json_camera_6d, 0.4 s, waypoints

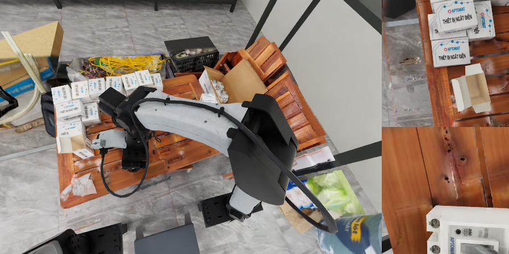R -182 94 508, -37 62 70, -20 -78 59, 87. L -366 -36 271, -24 -4 97, 96 -15 23, 98. Camera 583, 15 -44 -88
{"right": {"position": [-0.182, 0.094, 0.508], "rotation": [-0.909, -0.075, -0.410, -0.201, -0.783, 0.588], "gripper": 0.087}, "left": {"position": [-0.366, -0.036, 0.271], "rotation": [-0.139, -0.987, -0.074, 0.961, -0.153, 0.231], "gripper": 0.098}}

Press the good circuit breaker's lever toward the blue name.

{"right": {"position": [-0.182, 0.095, 0.509], "rotation": [-0.913, -0.077, -0.401, -0.201, -0.770, 0.605], "gripper": 0.088}, "left": {"position": [-0.366, -0.036, 0.271], "rotation": [-0.139, -0.987, -0.074, 0.961, -0.153, 0.231], "gripper": 0.098}}
